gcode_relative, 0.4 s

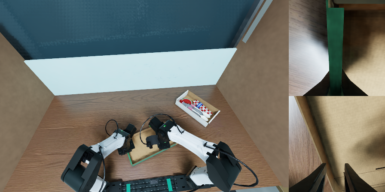R 207 -101 93, 6 3 -100, 99 9 6, 24. L 204 123 22, 0 2 -100, 33 -94 -2, 8. Camera -45 9 872, 65 -4 -76, -8 -100 -2

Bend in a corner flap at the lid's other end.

T1 G91 G1 X8.2 Y-33.0 Z-3.2 A1.3 B1.4 C-15.9 S0.0
T2 G91 G1 X-0.3 Y2.7 Z1.0 A0.9 B-0.3 C-1.0 S0.0
